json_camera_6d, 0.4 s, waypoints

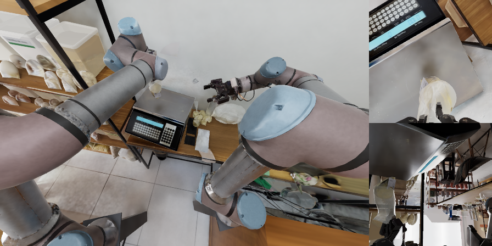R 108 -151 660, -97 21 13, 12 84 -53, 87. L -190 -245 746, 4 34 94, -64 -72 28, 2. Camera 884, 9 -53 -84
{"right": {"position": [0.108, -0.151, 0.660], "rotation": [0.220, 0.495, 0.841, 0.116, 0.843, -0.526], "gripper": 0.087}, "left": {"position": [-0.190, -0.245, 0.746], "rotation": [-0.769, 0.612, -0.185, -0.638, -0.716, 0.283], "gripper": 0.002}}

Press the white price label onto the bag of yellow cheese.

{"right": {"position": [0.108, -0.151, 0.660], "rotation": [0.221, 0.494, 0.841, 0.117, 0.842, -0.526], "gripper": 0.088}, "left": {"position": [-0.206, -0.245, 0.770], "rotation": [-0.706, 0.633, -0.317, -0.692, -0.524, 0.496], "gripper": 0.000}}
